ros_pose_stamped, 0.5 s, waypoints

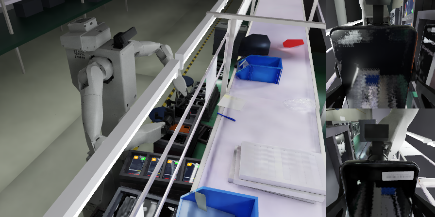R 403 99 472, -1 100 -1, 0 1 100, 78. L 425 115 467, 1 -100 0, -3 0 -100, 89. Camera 921 -1433 1603, -30 77 -56, 93 36 0
right_pose: {position: {x: 0.4026, y: 0.0994, z: 0.4723}, orientation: {x: 0.004, y: -0.710, z: -0.705, w: 0.007}}
right_gripper: {position: 0.0782}
left_pose: {position: {x: 0.4251, y: 0.1150, z: 0.4666}, orientation: {x: 0.013, y: -0.708, z: 0.706, w: 0.007}}
left_gripper: {position: 0.0889}

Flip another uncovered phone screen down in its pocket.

right_pose: {position: {x: 0.4027, y: 0.0990, z: 0.4729}, orientation: {x: 0.004, y: -0.709, z: -0.705, w: 0.007}}
right_gripper: {position: 0.0642}
left_pose: {position: {x: 0.4295, y: 0.1111, z: 0.4721}, orientation: {x: 0.010, y: -0.708, z: 0.706, w: 0.003}}
left_gripper: {position: 0.0644}
